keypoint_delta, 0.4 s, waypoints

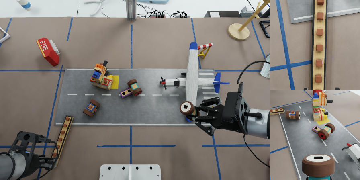R 222 520 101, -62 73 29, 43 1 90, 32. L -350 624 -72, 0 100 1, 98 0 -18, 48. Camera 691, 1 94 35, 100 -1 0

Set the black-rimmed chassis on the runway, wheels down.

R498501499515501530488500473 L498509501503500500495500501
